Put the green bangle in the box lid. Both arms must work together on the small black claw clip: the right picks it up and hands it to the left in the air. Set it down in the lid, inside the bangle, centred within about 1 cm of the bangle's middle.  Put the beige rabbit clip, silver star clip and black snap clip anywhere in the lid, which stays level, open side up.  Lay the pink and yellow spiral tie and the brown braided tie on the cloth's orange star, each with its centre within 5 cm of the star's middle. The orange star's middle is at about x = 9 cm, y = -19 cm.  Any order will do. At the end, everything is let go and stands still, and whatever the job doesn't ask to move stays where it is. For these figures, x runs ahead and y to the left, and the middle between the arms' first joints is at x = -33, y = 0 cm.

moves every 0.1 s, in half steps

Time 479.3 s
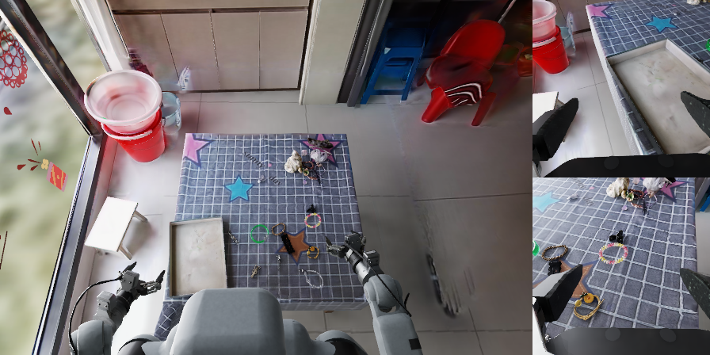C561 R571789354480562576596499527101e600746204 L403786322523558578596497474100e411743174

R477512499491498498488
R453526499483498496488
R433524501481494494478e557474565
R428524501481494494484e593432591
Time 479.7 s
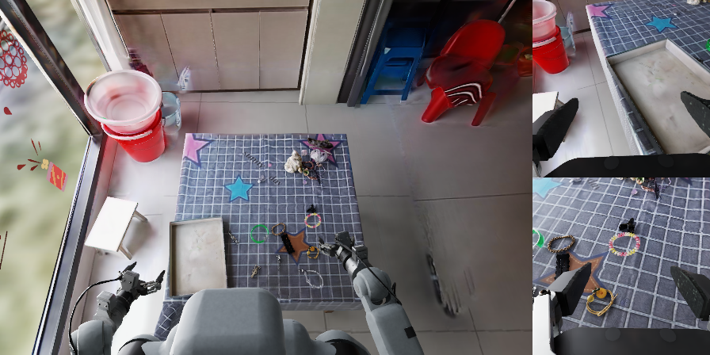C561 R563794354482571568596499527082e606744213 L403786322523558578596497474100e411743174

R432532496478492492478
R429534494478492492485
R433530498478494492478e555446629
R433530498478492492484e539452635
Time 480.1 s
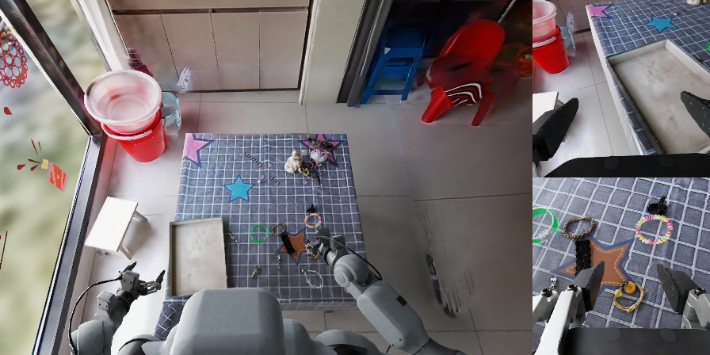C561 R549801352483582554595500530056e619733237 L403786322523558578596497474100e411743174

R439528500479492490487
R438530502480494493494
R464514505491496495500
R471512506491496495500e495488567
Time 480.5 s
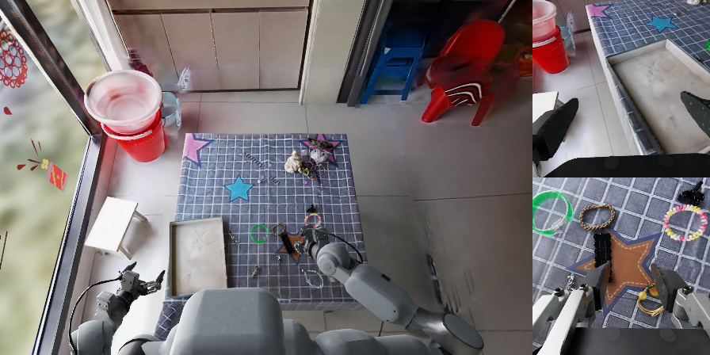C561 R539807352485589543594500533047e620730257 L403786322523558578596497474100e411743174

R463520500485498495500e490488579
R462514507488496495500
R479508506495496496500
R486508504495498496500
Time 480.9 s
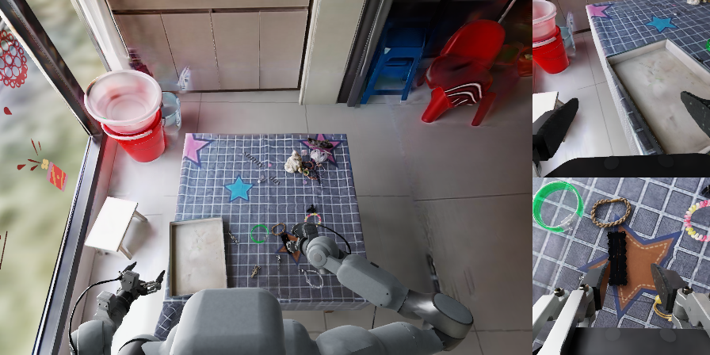C561 R533810352487592536594500535047e618729269 L403786322523558578596497474100e411743174

R483512498493500496500e490494539
R480508501494498498500
R486506504
R487508502496498499500
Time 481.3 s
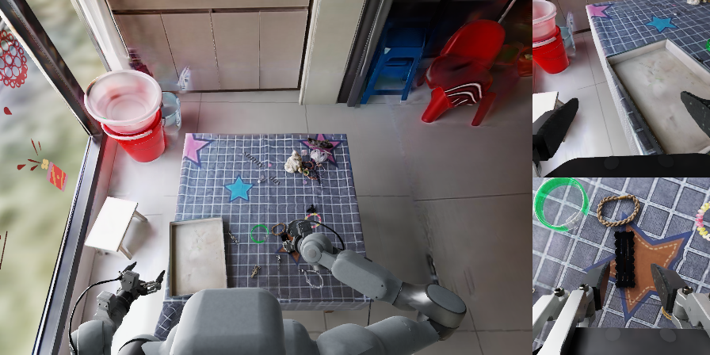C561 R529811352488594532593500536047e616729275 L403786322523558578596497474100e411743174

R486508498493498499500e492484533
R487506502e493482536
R489506504497500497500
R494504500
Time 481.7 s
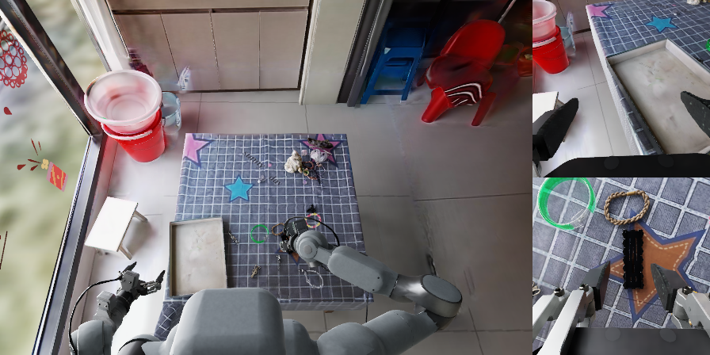C561 R527813352488595529593500536047e615727280 L403786322523558578596497474100e411743174

hold
hold
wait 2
R504516501
R507532504500496500500
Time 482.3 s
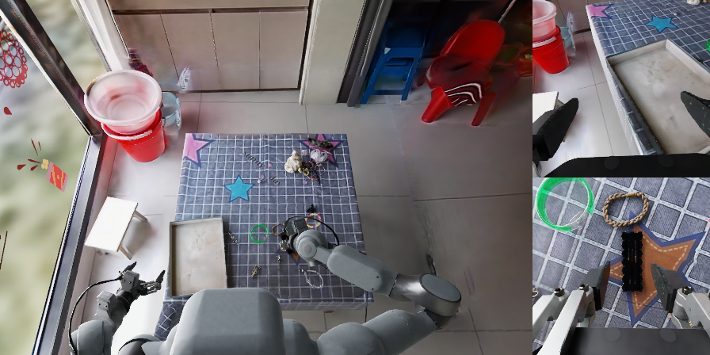C561 R527814353488595529593500537047e615727281 L403786322523558578596497474100e411743174

R506540502
R504540501e497486519
R499532502e496480526
R503522505
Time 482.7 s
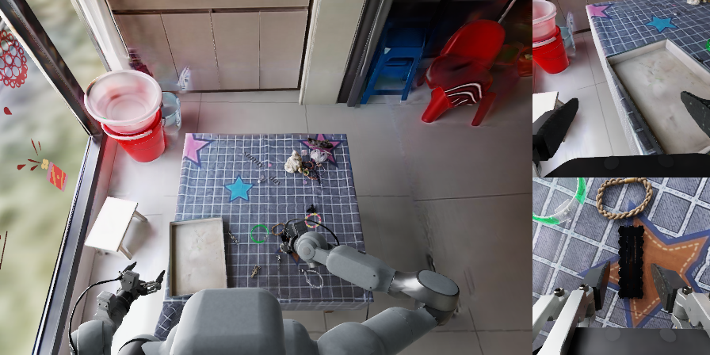C561 R528821353488595528593500538047e614726283 L403786322523558578596497474100e411743174

R499514504
R497510503
R497506500500498500460e497486516
R498504499500498500460e498484514
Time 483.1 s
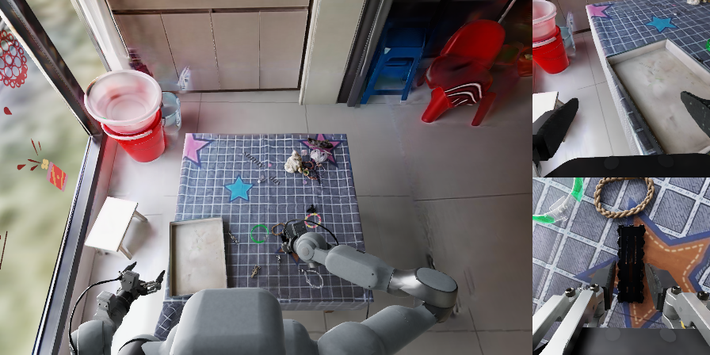C561 R528823353488595528592500538030e614725284 L403786322523558578596497474100e411743174

R499500502500500500466
R499500502500502500476
R499500502500500500476
R497500500500500500476
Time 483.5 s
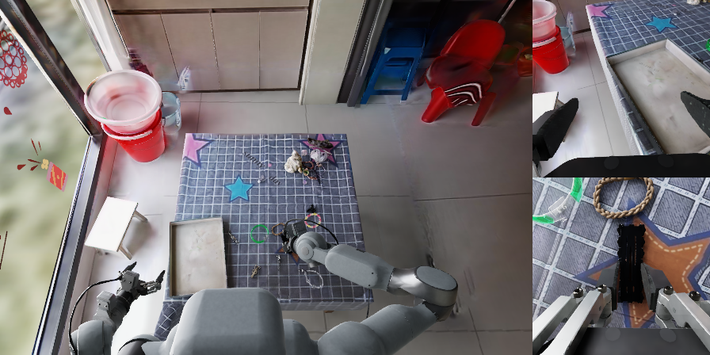C561 R528823353489595528593500538026e614724285 L403786322523558578596497474100e411743174

R499482502
R497464500
R496436505
R498422506e511454502
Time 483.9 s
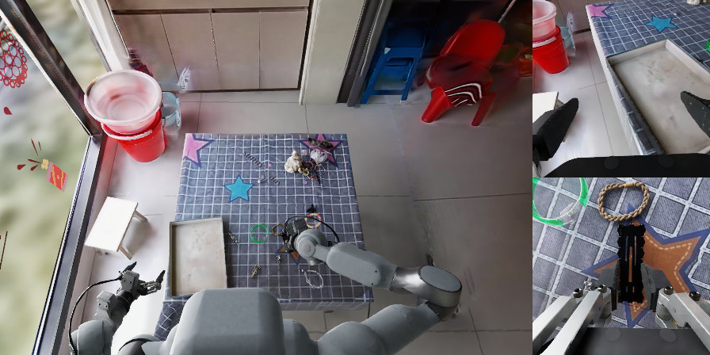C561 R528815353489596527593500538026e615721285 L403786322523558578596497474100e411743174

R496446507e507464504
R499480504
hold
hold
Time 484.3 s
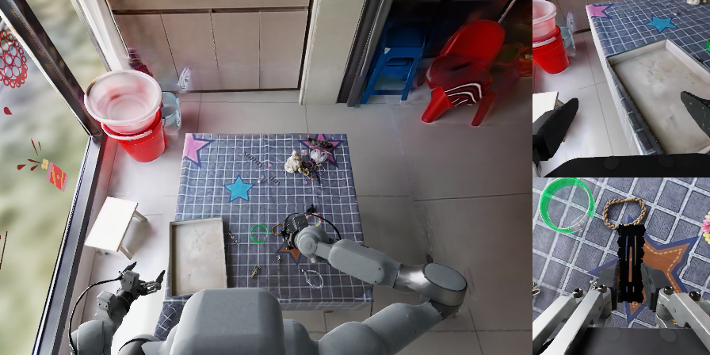C561 R527810354489595528592500538026e615718286 L403786322523558578596497474100e411743174

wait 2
R475494502500496500490
R448490505500492500490
R428488507502488501490
R430490508502490501490e463494558
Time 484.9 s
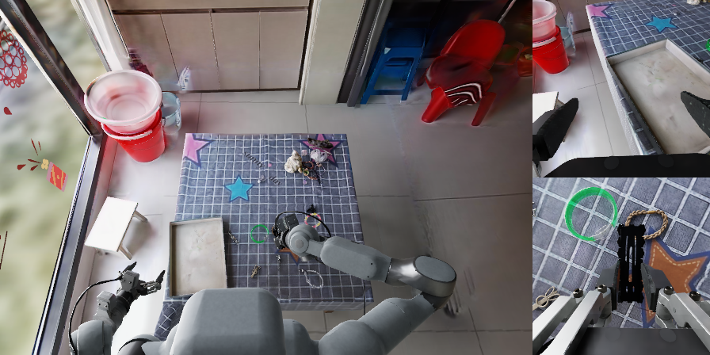C561 R517809354487595527590500543026e611720293 L403786322523558578596497474100e411743174

R428494507500490500490e458486564
R431496509501490498490
R431500509501490498490
R430500508500490500490
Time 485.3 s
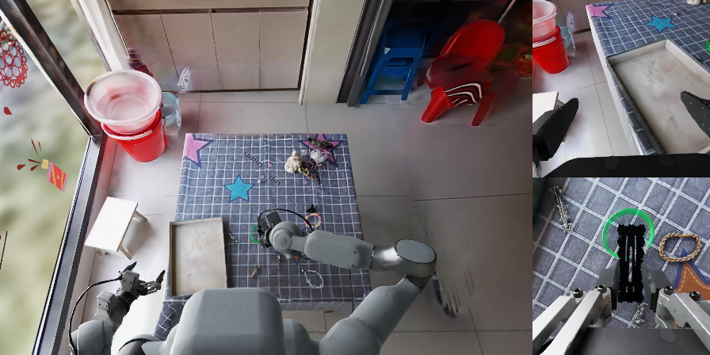C561 R502809355485595526587500549026e601719304 L403786322523558578596497474100e411743174

R430500508500490500490e449482556
R430500508502490501490e446474556
R433498511503490500490
R432500508500490500490
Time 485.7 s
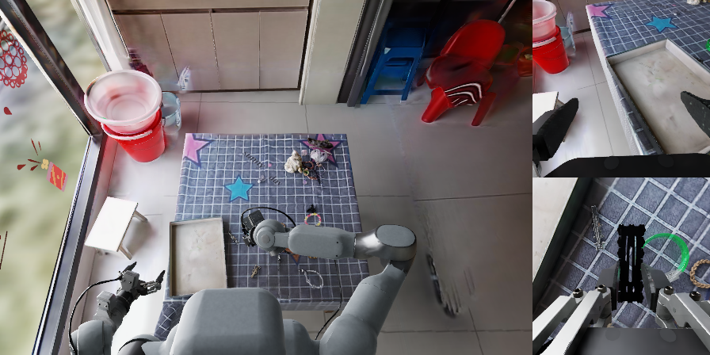C561 R488809356483595526583500555026e590717315 L403786322523558578596497474100e411743174

R430500508500490500490
R428498509500490500490e435474547
R428496509500490500490e433466547
R434496515503490497490
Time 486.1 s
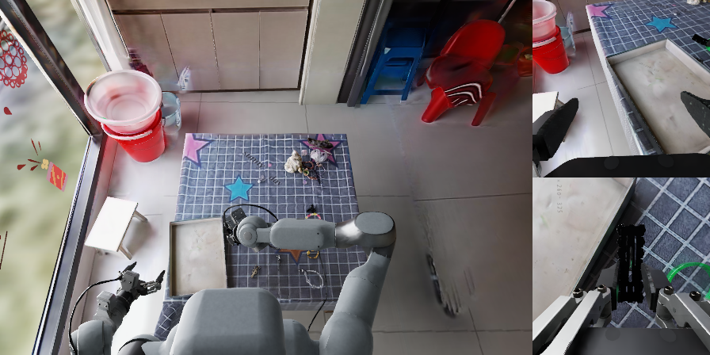C561 R475808356481595524580501561026e579714322 L403786322523558578596497474100e411743174

R433500511501490498490
R430500508500490500490
R430500508502492501490e431472530
R427498508502490501490e427464529
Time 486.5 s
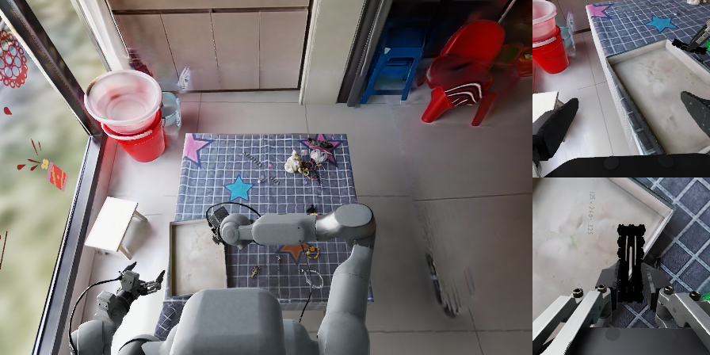C561 R458809357479595523575501567026e565712329 L403786322523558578596497474100e411743174

R433498511501490498490
R434500512501492498490
R430500508500490500490
R427498508500490500490e430484511
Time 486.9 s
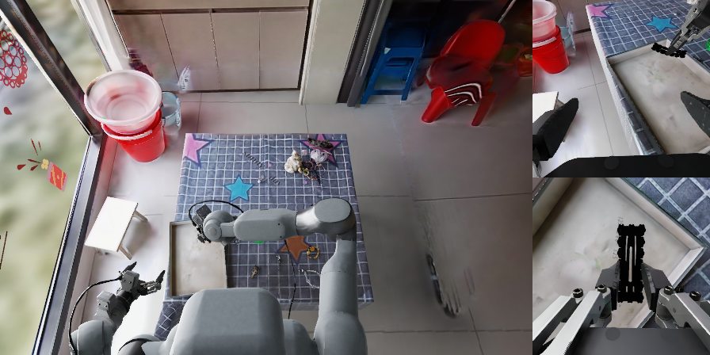C561 R444809358478595521569500572026e551710332 L403786322523558578596497474100e411743174

R428502509500492500490e428482509
R431504512503490500490
R462506510
R472518508
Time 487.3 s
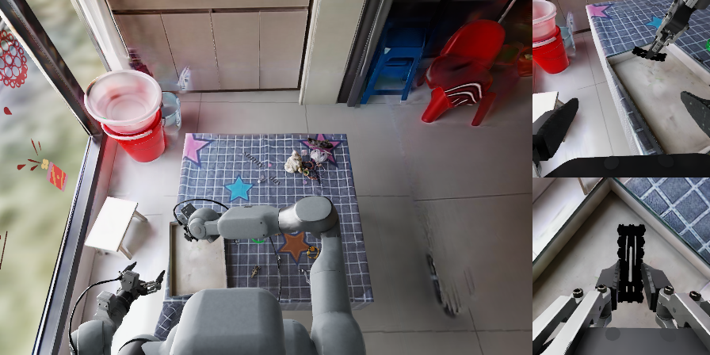C561 R433809360477595521566500575026e540709333 L403786322523558578596497474100e411743174

R470530504e462512499
R466530497e471548491
R480516501
R490518496
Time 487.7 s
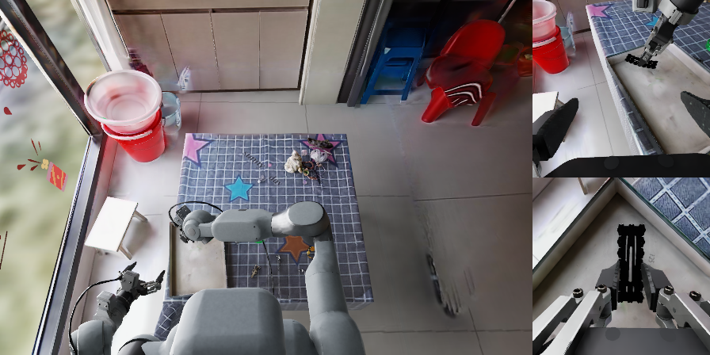C561 R429814360477595521566499575026e536715332 L403786322523558578596497474100e411743174

R493520499
R494522498
R495518496
R496514499
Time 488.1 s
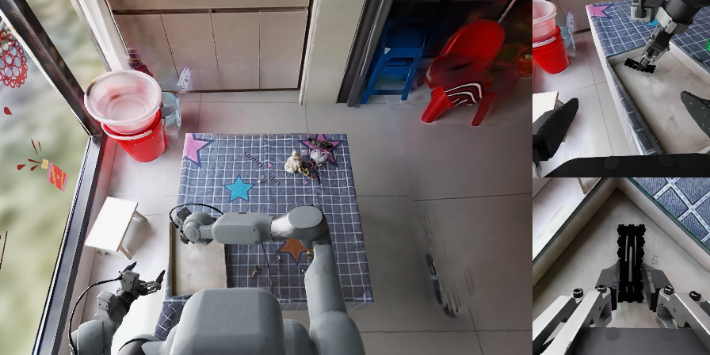C561 R428818360477595521566499575026e536722330 L403786322523558578596497474100e411743174

R494514500
R494514498
R494514498
R496508499499498502518
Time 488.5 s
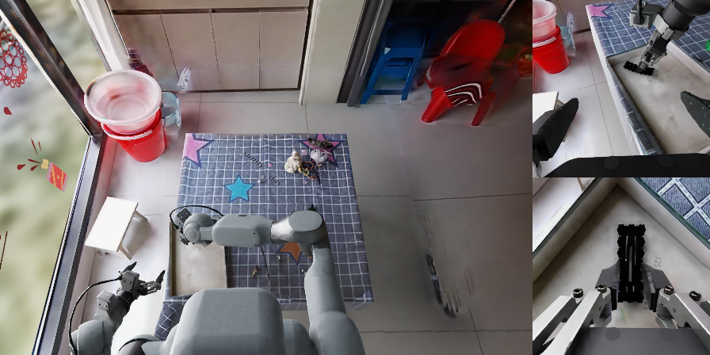C561 R428821360477595521565499576027e536726329 L403786322523558578596497474100e411743174

R497504497497500500518
R499500502500500500514
R498500499e497492503
R497500497e497492503
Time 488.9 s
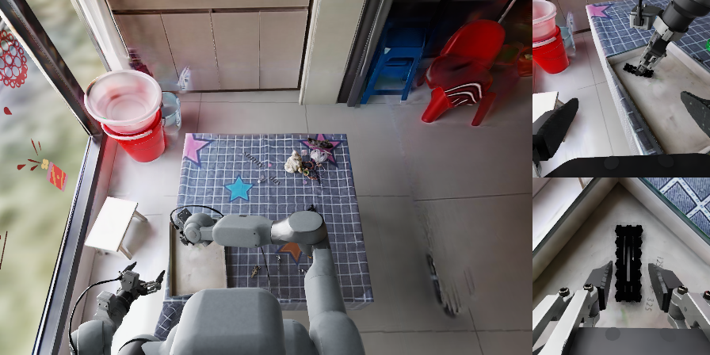C561 R428821360477595520565500576042e536727328 L403786322523558578596497474100e411743174

hold
hold
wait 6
R502474501
R503450500
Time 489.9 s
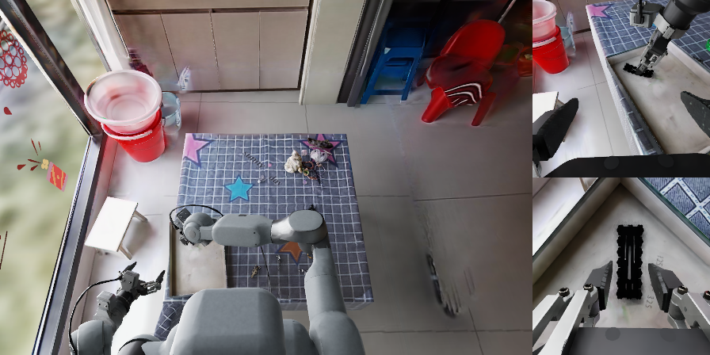C561 R428818360477595520565500576042e537725329 L403786322523558578596497474100e411743174

R517440504e522442517
R534446503502502501500e535434517
R557466507
R564482502
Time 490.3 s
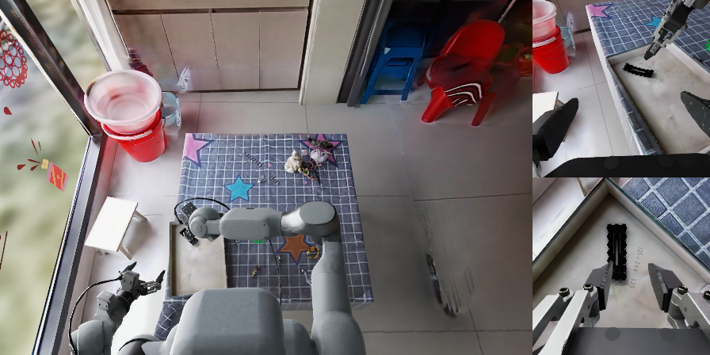C561 R435809361476595521566500575042e544715332 L403786322523558578596497474100e411743174

R567494499500502500494e556458503
R565498498502504501494e554452502
R571500501503502500491
R571504498500502500494
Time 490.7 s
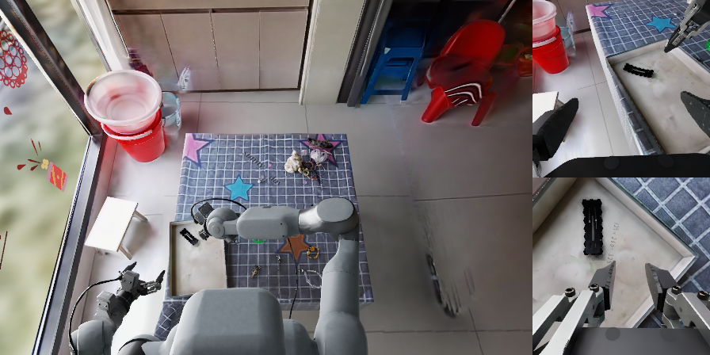C561 R448808361476594522567500574034e555708331 L403786322523558578596497474100e411743174

R568502498500502500494
R565500498e546456492
R539502497e520450499
R537502503
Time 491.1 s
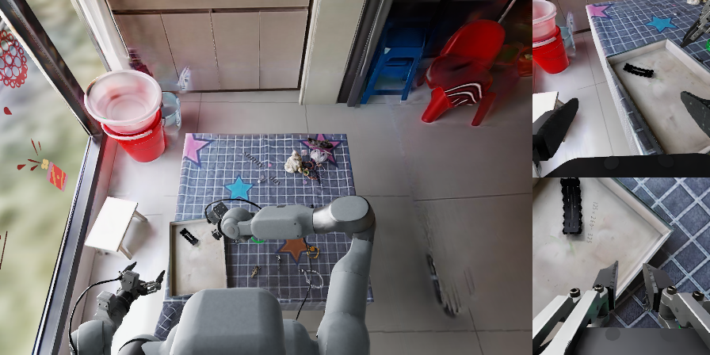C561 R459808361476594522568500574030e564702330 L403786322523558578596497474100e411743174

R540504500500502500500
R544504501
R530504499e510466498
R518508500e497462500
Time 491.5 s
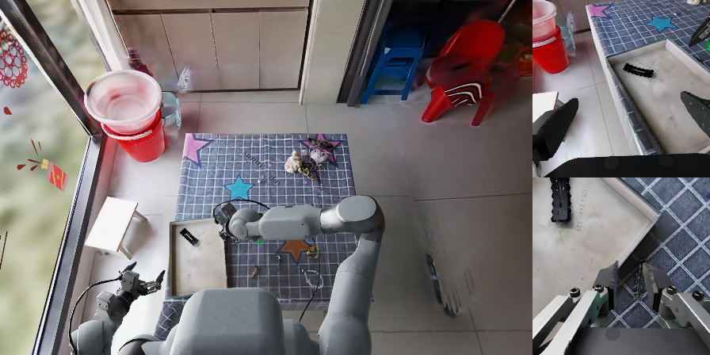C561 R465809362475594522569501573030e568699329 L403786322523558578596497474100e411743174

R520512504
R518514500
R516512500502502501500
R514514499e497482500
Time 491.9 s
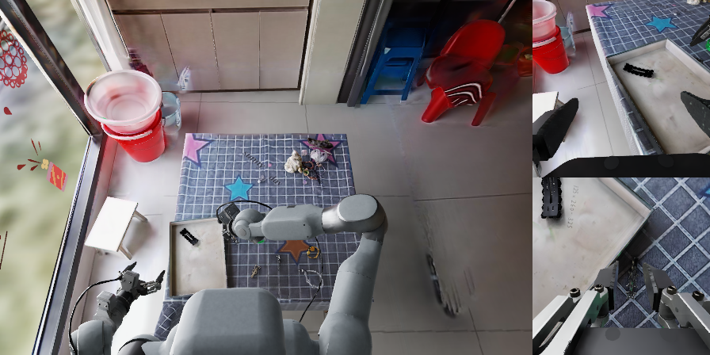C561 R467810363475594524569500573030e568697329 L403786322523558578596497474100e411743174

R517516496e493478502
R517510502
R510506501
R506504500
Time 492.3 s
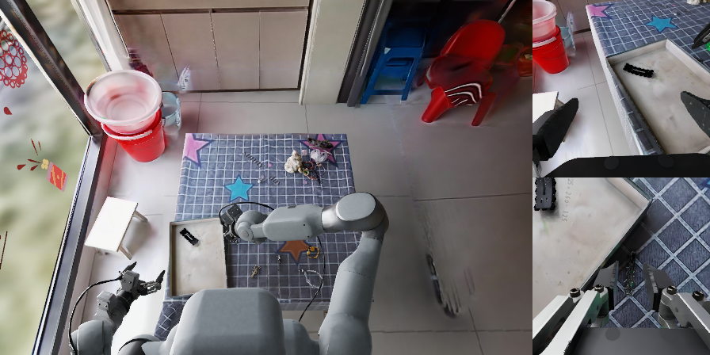C561 R469812362475594523569500573030e567695329 L403786322523558578596497474100e411743174

hold
R503502500
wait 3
R503516503500510500500
R502532504500518500500
R497538497498514499500
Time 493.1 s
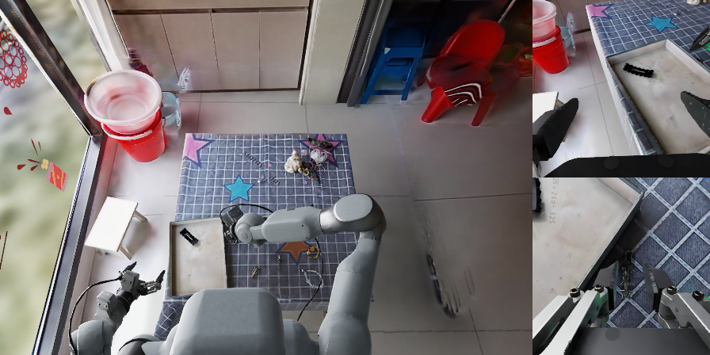C561 R470815363477594526574500568030e567697329 L403786322523558578596497474100e411743174

R493534499498510499500
R495526503500506500500
R496522502
R497516503e501522498
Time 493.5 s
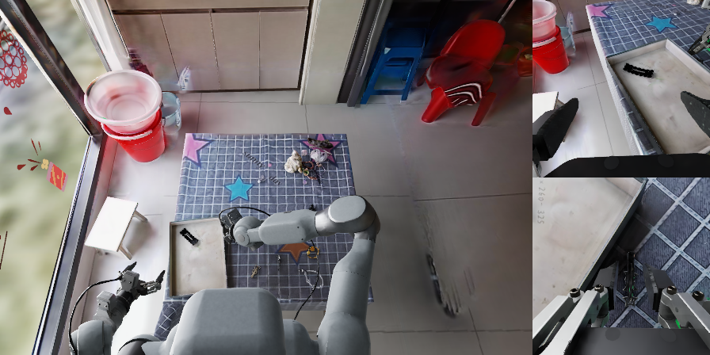C561 R469821363478594526576499564030e564702330 L403786322523558578596497474100e411743174

R499512502e504520498
R497506500499502502471
R499500502500502500471
R499498502500500500483
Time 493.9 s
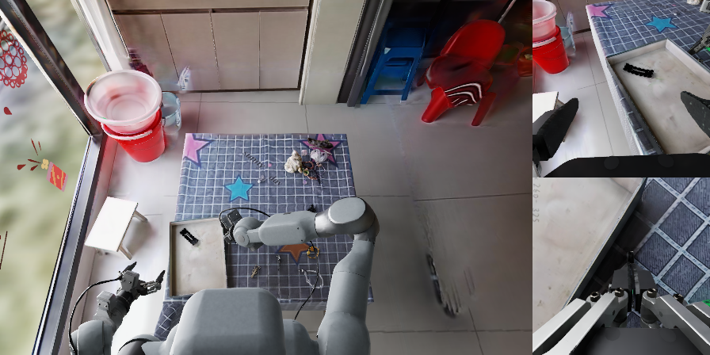C561 R469823363479594526577499564006e565704330 L403786322523558578596497474100e411743174

hold
hold
hold
R499482502
R499464502
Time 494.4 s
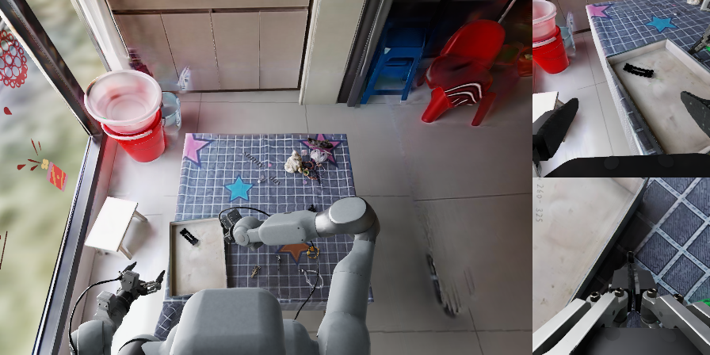C561 R469821363479594526577500564006e565703330 L403786322523558578596497474100e411743174

R497438503
R499424502
R497448503
R497480500
